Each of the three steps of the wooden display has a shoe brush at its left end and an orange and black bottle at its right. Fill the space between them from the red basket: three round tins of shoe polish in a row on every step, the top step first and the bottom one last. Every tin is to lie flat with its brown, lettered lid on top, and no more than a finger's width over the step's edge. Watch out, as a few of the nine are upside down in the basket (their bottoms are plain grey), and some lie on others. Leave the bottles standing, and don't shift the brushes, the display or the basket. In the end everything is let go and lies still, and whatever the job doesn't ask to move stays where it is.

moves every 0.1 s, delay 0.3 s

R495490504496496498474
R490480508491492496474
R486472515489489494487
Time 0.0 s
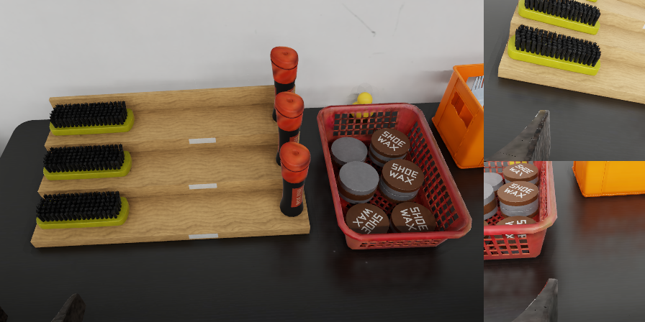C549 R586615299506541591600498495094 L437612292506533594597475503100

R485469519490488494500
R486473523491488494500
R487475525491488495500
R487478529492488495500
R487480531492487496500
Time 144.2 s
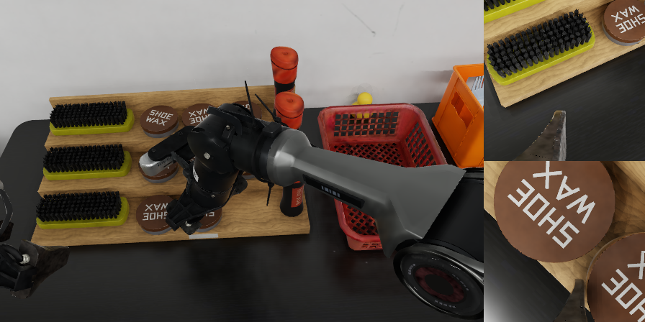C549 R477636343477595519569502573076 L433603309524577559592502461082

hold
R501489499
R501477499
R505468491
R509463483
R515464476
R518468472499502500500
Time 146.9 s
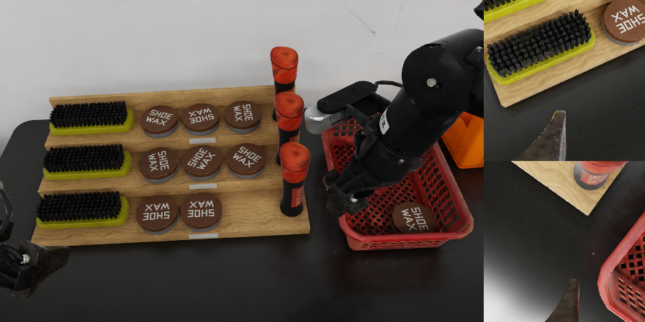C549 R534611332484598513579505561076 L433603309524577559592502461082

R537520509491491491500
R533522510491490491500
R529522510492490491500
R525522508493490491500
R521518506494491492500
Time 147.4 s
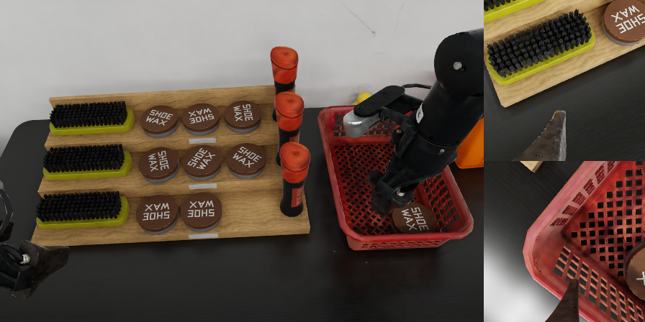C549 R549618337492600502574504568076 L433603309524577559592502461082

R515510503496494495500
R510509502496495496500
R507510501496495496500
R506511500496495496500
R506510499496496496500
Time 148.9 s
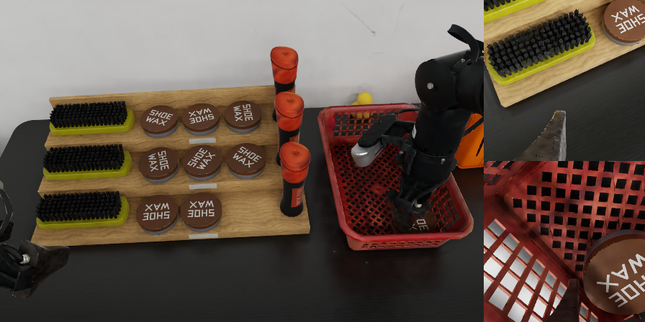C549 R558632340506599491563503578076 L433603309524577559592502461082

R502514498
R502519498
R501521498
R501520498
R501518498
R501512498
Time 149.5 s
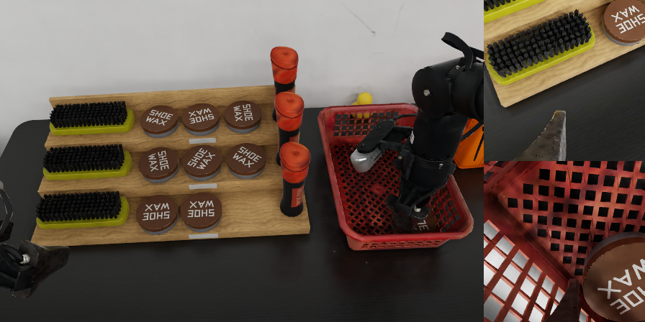C549 R559637340507599490562504578076 L433603309524577559592502461082

R501507498
R501504498
R501503498
R501503498
R501502498
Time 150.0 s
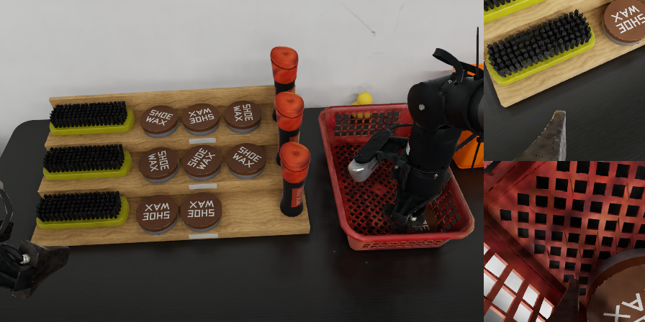C549 R559640340507599490562503579076 L433603309524577559592502461082

R501501499500500500483
R500501500500500500483
R500500500500500500491
R499500500500500500493
R500500500500500500493
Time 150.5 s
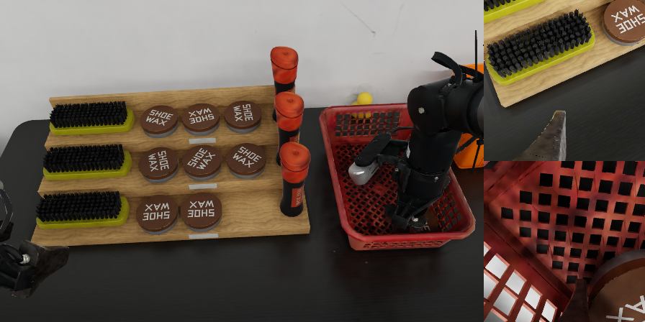C549 R559641339507599490562503579066 L433603309524577559592502461082

R500500500500500500493
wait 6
R499486501
R499472501
R492453500506500503490
R486438498511499506490
R478440495514498508504
R473448492513498509500
R468460488511499508490
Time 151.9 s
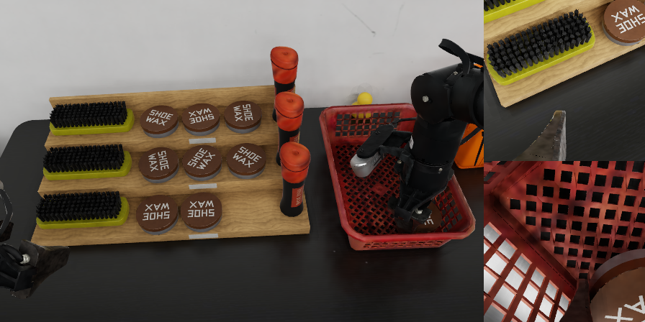C549 R557629339505600497561500579066 L433603309524577559592502461082

R465467486510499507490
R463474485509500507504
R461477486509500507500
R459482487508501506490
R458485486508501505490
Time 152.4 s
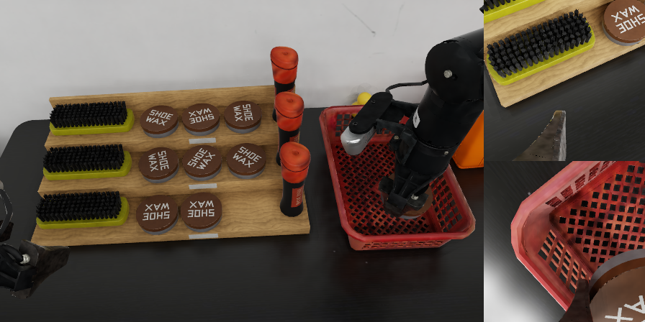C549 R546616335498600509558494581066 L433603309524577559592502461082

R459490486506501504504
R460493487505501503500
R461499488502502502490
R460503489500502501490
R461509491498503499504
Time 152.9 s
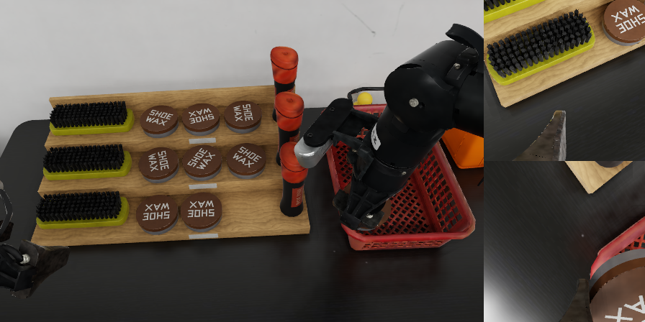C549 R528613327493598516559491581066 L433603309524577559592502461082

R464513490496503498500
R469519490493504496490
R473523490491504495490
R480525492490504495504
R485523493489504496500
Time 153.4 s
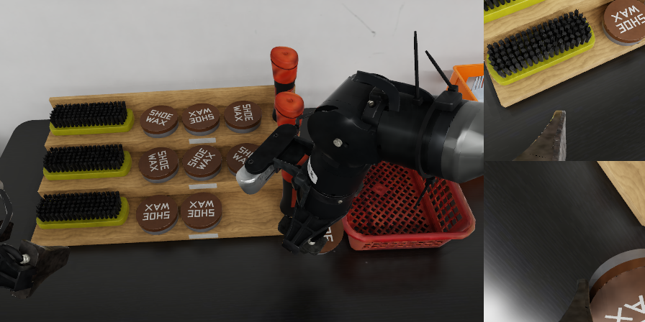C549 R514621322498599510560493579066 L433603309524577559592502461082

R488519494490504497490
R492509496494503498490
R495506497495502499504
R496505497496502499500
R496505498496502499490
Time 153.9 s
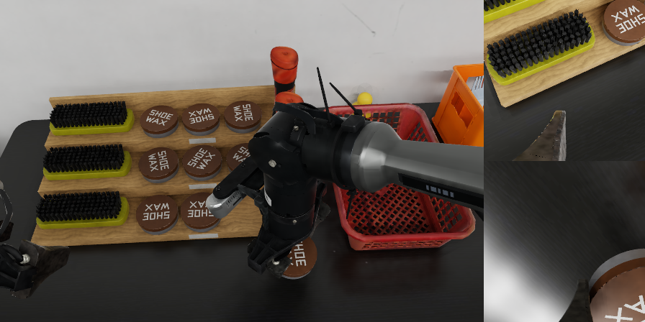C549 R509631320505600499563497578066 L433603309524577559592502461082

R497505498496502500490
R497503498496502500504
R497502499497502500500
R497502499497502500490
R498502500497502500490
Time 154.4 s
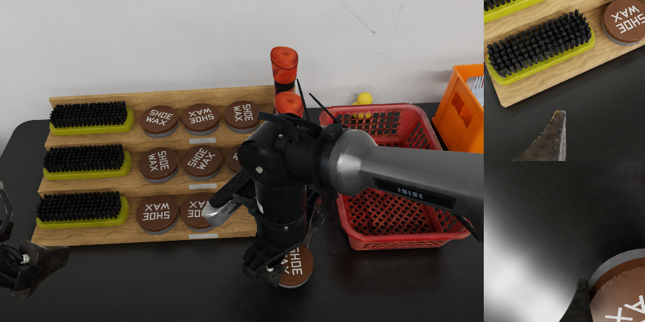C549 R508636319508600494564500577066 L433603309524577559592502461082

R498500500497501500504
R498497500
R499494500499501501490
R499494500
R499494500500501501504
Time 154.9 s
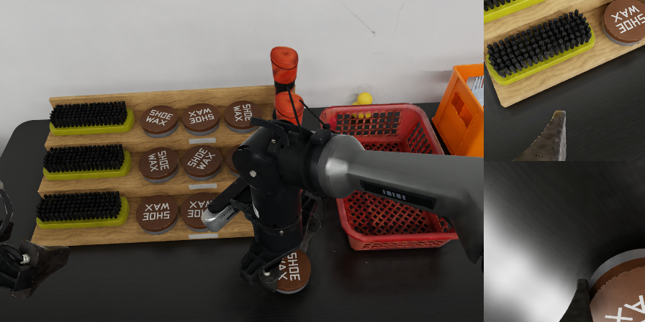C549 R508639319509599491565501576066 L433603309524577559592502461082

R498494500
R499494500500501501490
R499495501
R499496501500500501504
R499496501
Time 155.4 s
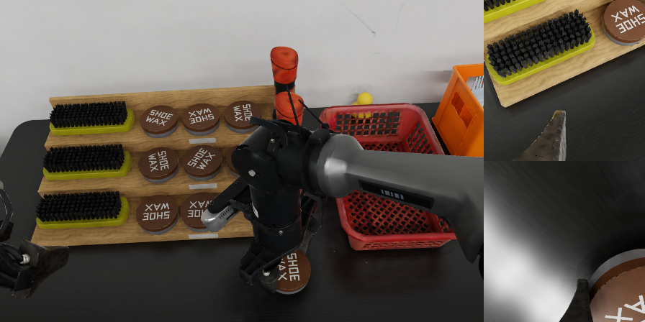C549 R508638319509599491565501576066 L433603309524577559592502461082

R499497500500500501490
hold
R500500500500500500504
hold
R500500500500500500490
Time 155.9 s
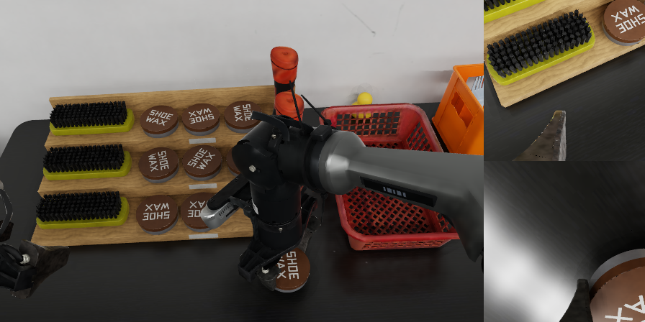C549 R508637319508599490565502576066 L433603309524577559592502461082

R501507500
R501514500500500500504
R501517500
R500518500500500500490
R500515500
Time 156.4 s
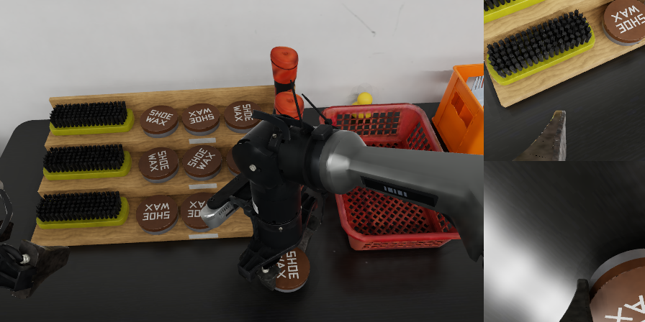C549 R508638319508599490565502576066 L433603309524577559592502461082

R501512499500500499504
R501510499
R502509499500500499490
R501508498 L512503501
R501508499499500499504 L524506501500502500500
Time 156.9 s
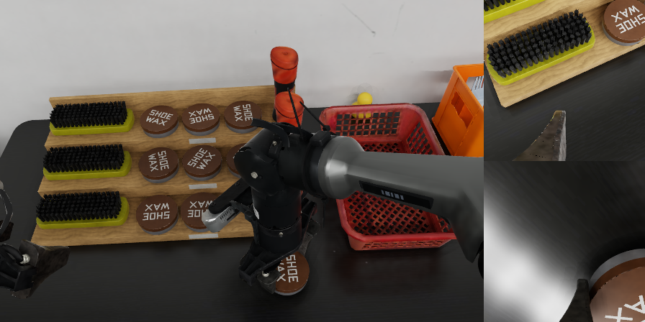C549 R508640319508599491565502576066 L433603309524577559592502461082

R501507499499500499514 L533509502499502500500
R501504499500500499510 L535510503499502501500
R500487500501500501505 L536510504500501502500
R500473500503501502500 L536510505500501502500
R506461499507503504507 L533509506500501501500
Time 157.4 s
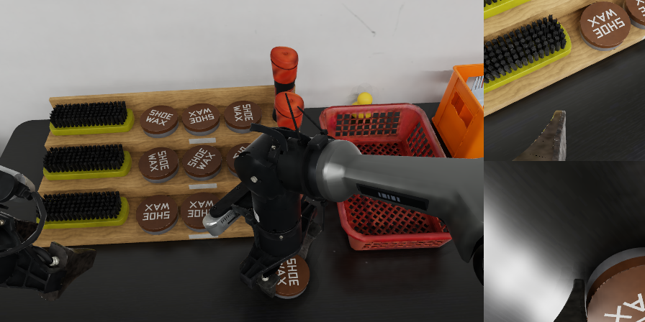C549 R508642319508599490565502576076 L444606309527578556590500456082

R511453498511506506507 L531509506500501501500
R513461498510506506500 L524508505
R518468496510505506500 L527509505500502501500
R523472495511505506500 L532510506500503502500
R531475493511505506500 L538510507500504502500
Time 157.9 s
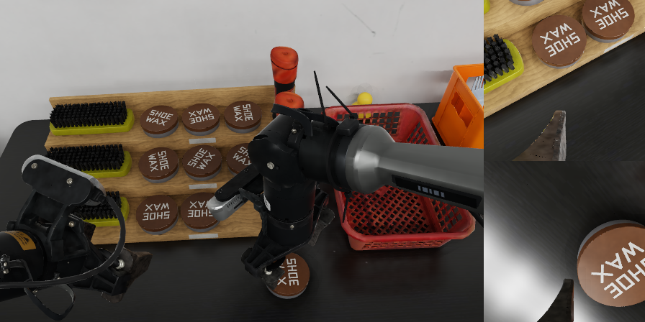C549 R511628318501600500570499572082 L459609310528579555588501453082

R535477493510506506500 L540508508500504501500
R537480493509506506500 L541506509501504501500
R538483493509505505500 L543506509501504500500
R539486492508504505500 L543507509501504500500
R540488492507504504500 L544507508501504500500
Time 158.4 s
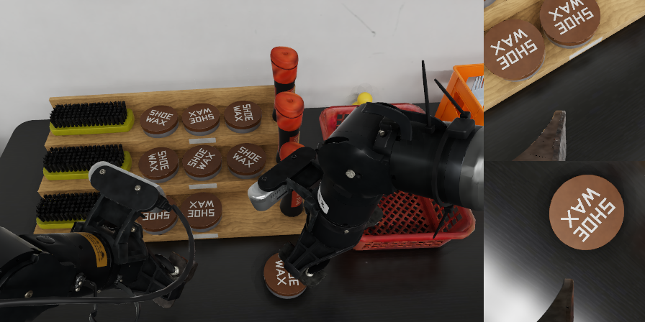C549 R525619314494599512575497566082 L473615311528582550586502449082

R541489492505504504500 L544507508501504500500
R540490491505503503500 L545507507501504500500
R540491491504502503500 L545507507501504500500
R539492490503501503500 L545508507501504500500
R525494494502500502500 L532505505502503500500
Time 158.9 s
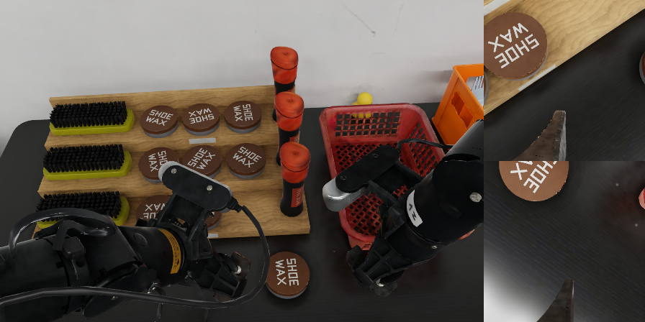C549 R542615310490597520579495561082 L490619313529583547583503445082

R522494494502500502500 L529505505501503500500
R522493494 L528505505501503499500
R524493494501501502500 L529506505501503500500
R516495494 L521504503
R513495495 L515505503
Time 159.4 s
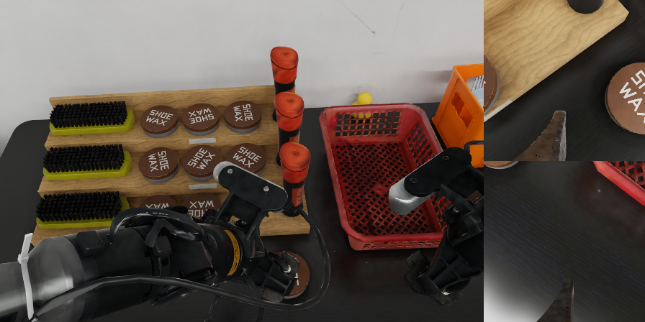C549 R554612308488596523581496559082 L501622315529584546582503443082

R512494496 L511507502
R512494496 L510508502
R510494496 L511507502501503499500
R508493497 L510505502501503499500
R507493497 L510505502501503499500
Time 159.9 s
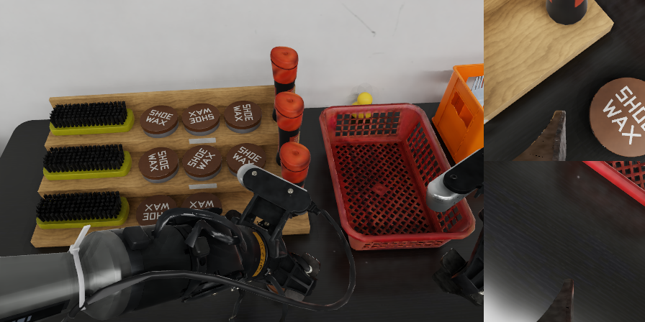C549 R560611307487596524581497558082 L505624316529584546582504442082

R507492498 L510505502
R507492499 L510505502
R504492500 L509503502
R501493500 L508501502
R499494500 L507499501
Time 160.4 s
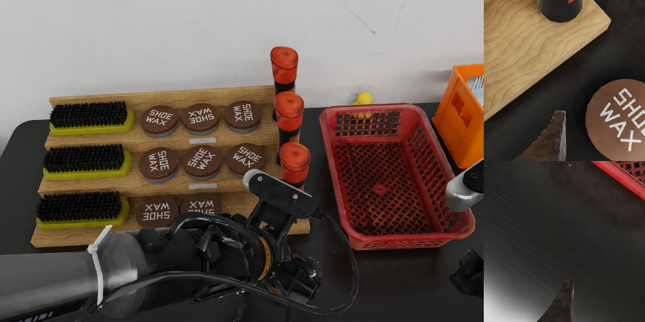C549 R563610307487597522581497558082 L506627316529584546581504442082

R499494500 L507499501
R499494500 L507499501
R499494500 L507499501
R499496501 L506499501
R499498501 L504500500
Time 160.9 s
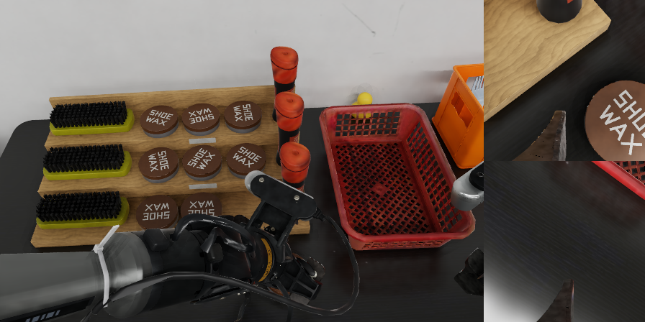C549 R564609306487597523581497559082 L507627316530584546581504441082

hold
hold
hold
hold
L500506500
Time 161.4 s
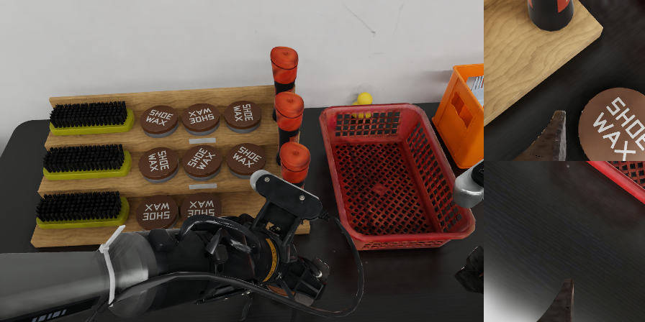C549 R563608307486596523581498559082 L508627317531583546580504440082

L501512500
L501517499
L499520498
L498522497
L497522497
L497520497
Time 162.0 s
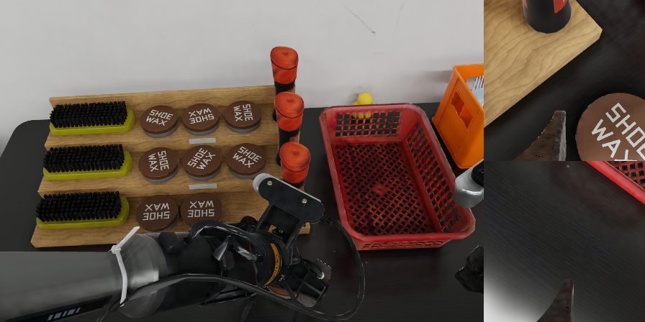C549 R563608307486596523581498559082 L509631317532583547580503440082

L497518497
L496512498
L496507498
L495505498
L495504498
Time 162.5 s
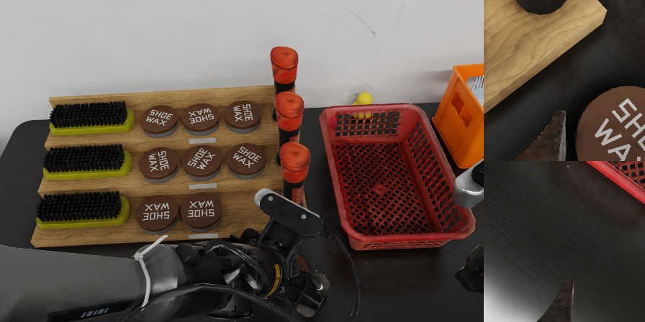C549 R563608307486596523581498559082 L510638317532582547580503440082

L495504498
L495504498
L495504498
L497502499
L498501500500499500476
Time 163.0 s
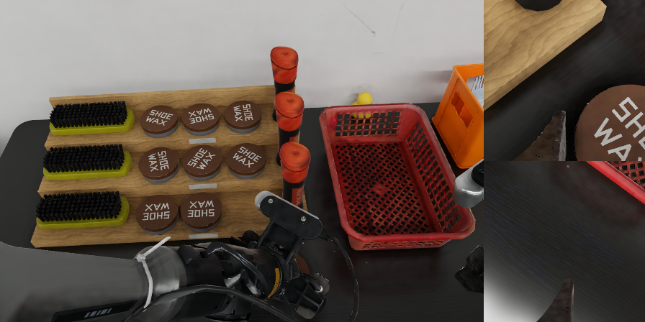C549 R563608307486596523581498559082 L510638317532583546580503440082

L499500501500500500476
L499500501500500500488
L499500500500500500493
L500500500500500500493
L500500500500500500493
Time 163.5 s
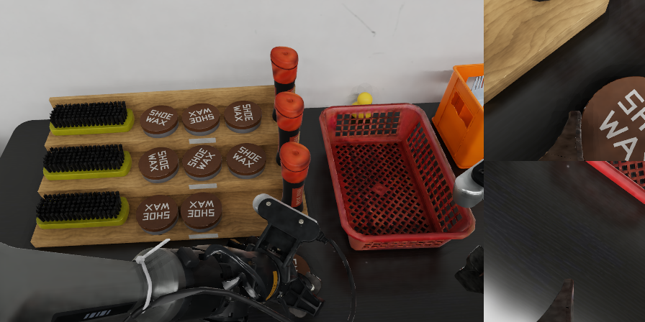C549 R563608307486596523581498559082 L509639316531583546580503440066

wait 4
L499490501
L498480501
L493474507501501500490
L490468513501501499490
L487468518502503499504
L487469519502504499500
L487472518501505498490
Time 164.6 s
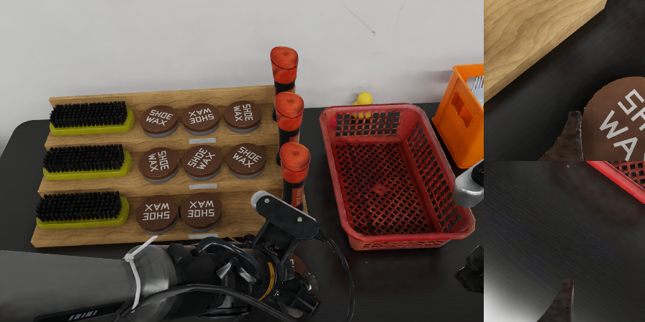C549 R563608307486596523581498559082 L506634317530584544579504438066

L488473517501506498490
L489474516502508498504
L489474516502509497500
L489472516502511497490
L489471516502512497490
